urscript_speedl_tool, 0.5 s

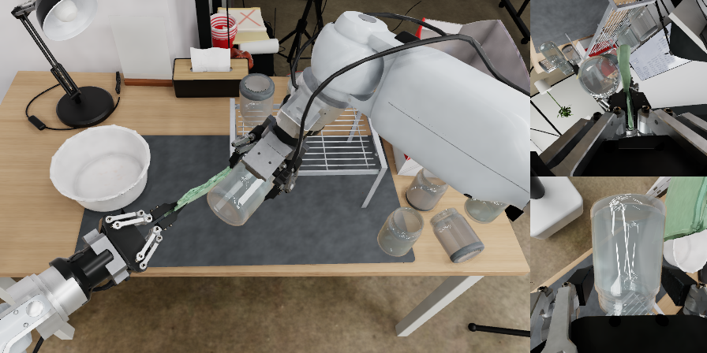R -6 569 390, -42 91 -4, -77 -33 55, 74. L -106 527 322, 66 15 74, -59 -51 63, 6. Camera 857, 3 81 58, 100 -4 0

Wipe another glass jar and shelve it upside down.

speedl(in_tool([0.008, 0.011, -0.037, -0.62, 0.22, -0.04]), a=5) # right
rq_move(170) # right
speedl(in_tool([0.001, 0.001, 0.000, 0.00, 0.00, -1.44]), a=5) # left
rq_move(255) # left
